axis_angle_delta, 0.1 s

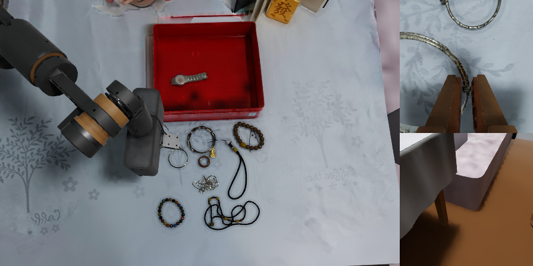R 352 -427 95, 93 0 -38, 0 -100 2, 72. L 504 81 70, 3 -3 -100, -50 -87 1, 5. Camera 501 -93 762, 15 22 -96, 90 -44 3

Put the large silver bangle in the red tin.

right rotation: -0.07 0.24 0.97 0.1
left position: 2.8 2.4 4.0; rotation: -0.42 -0.91 -0.04 2.3; gripper: 0.0
